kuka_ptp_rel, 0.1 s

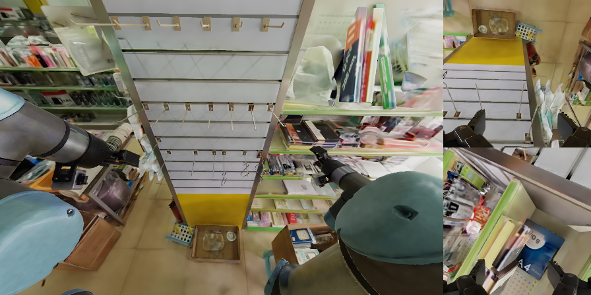R joints 44 -86 138 -204 -49 41, 563 -418 133, 94 -2 -34, 31 50 81, 77. L joints 73 -126 112 -104 -82 -16, 378 337 269, 48 1 -88, -2 100 0, 88. Camera 75 27 615, 74 0 -67, 0 -100 1

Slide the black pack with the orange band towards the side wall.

R: PTP_REL {A1 0.34, A2 4.74, A3 -2.01, A4 -6.47, A5 0.52, A6 6.06}
R: GRIP(77.6)
